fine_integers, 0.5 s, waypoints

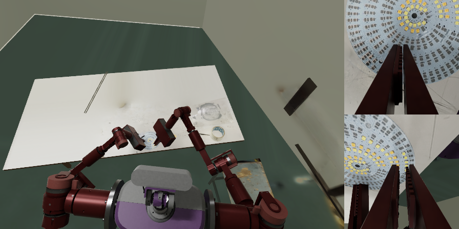R 434 98 36, -28 42 -86, -83 -56 -1, 5. L 450 189 18, 28 -33 -90, -77 -64 0, 0. Camera -92 -26 1171, 56 3 -83, 10 -99 3
43440,9754,3592,-24882,13115,6665,519,45018,18916,1765,26243,-12268,5936,0

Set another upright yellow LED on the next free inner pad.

51589,4766,2146,-22907,15601,6164,421,44999,18938,1778,26225,-12276,5918,0
